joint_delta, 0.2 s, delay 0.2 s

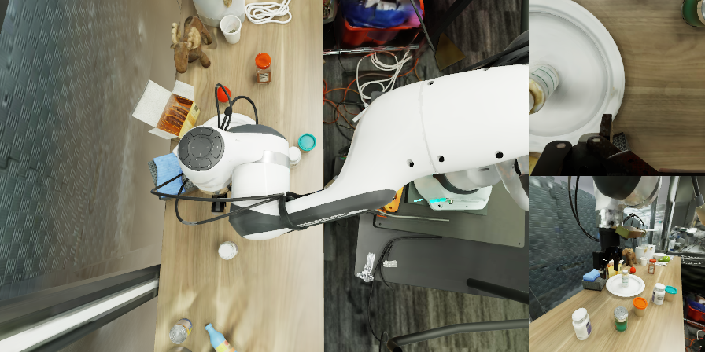R joints 28 18 -14 -111 7 130 0, 599 166 139, 2 4 -100, -17 99 3, 74. Camera 473 254 932, 4 -17 -99, -98 -18 -1

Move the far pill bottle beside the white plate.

R548518519532477472592499
